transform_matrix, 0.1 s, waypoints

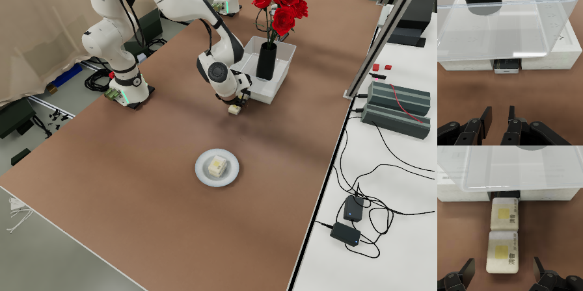R 507 -393 62, -2 51 -86, 100 3 0, 79. L 491 142 73, 1 -65 -76, -100 -2 1, 28. Camera 855 -1141 872, -30 50 -81, 87 49 -2
right matrix: -0.028 0.999 -0.022 0.507 0.859 0.035 0.512 -0.393 0.512 -0.005 -0.859 0.062; gripper: 0.079
left matrix: 0.021 -1.000 0.007 0.491 -0.764 -0.021 -0.645 0.142 0.645 0.008 -0.764 0.073; gripper: 0.028

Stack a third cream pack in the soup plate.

right matrix: -0.014 1.000 -0.018 0.502 0.866 0.021 0.499 -0.384 0.499 -0.008 -0.866 0.054
left matrix: 0.016 -1.000 0.013 0.492 -0.760 -0.020 -0.649 0.142 0.649 0.000 -0.760 0.072
